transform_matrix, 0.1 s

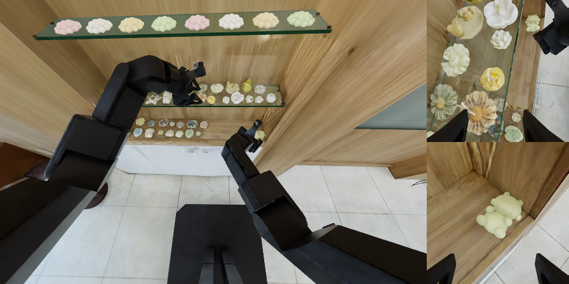R 568 -164 133, 55 -53 -64, -70 -72 0, 73. L 599 82 373, 35 -59 -73, -93 -18 -31, 49. Base. Camera 218 25 716, 49 1 -87, 1 -100 0
right matrix: 0.460 -0.695 0.552 0.568 -0.448 -0.719 -0.532 -0.164 0.766 -0.002 -0.642 0.133; gripper: 0.073
left matrix: -0.051 -0.934 0.353 0.599 -0.787 -0.180 -0.590 0.082 0.615 -0.308 -0.726 0.373; gripper: 0.049
base: 0.000 0.000 0.000

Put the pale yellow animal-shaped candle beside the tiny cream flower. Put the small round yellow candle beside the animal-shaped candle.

right matrix: 0.460 -0.695 0.552 0.568 -0.448 -0.719 -0.531 -0.164 0.766 -0.003 -0.643 0.132; gripper: 0.074
left matrix: -0.050 -0.934 0.353 0.599 -0.787 -0.181 -0.590 0.082 0.615 -0.307 -0.726 0.373
base: 0.005 0.001 0.001
